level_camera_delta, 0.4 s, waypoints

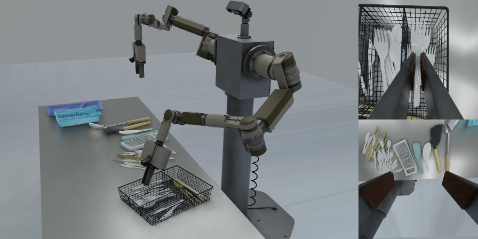R -220 496 2114, 1 100 1, -31 -1 95, 84. L -142 807 1442, -33 90 -27, -63 0 78, 7. Camera 878, 0 34 94, 100 0 0

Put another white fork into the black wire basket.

R500500500500500500500 L502529502500500500514
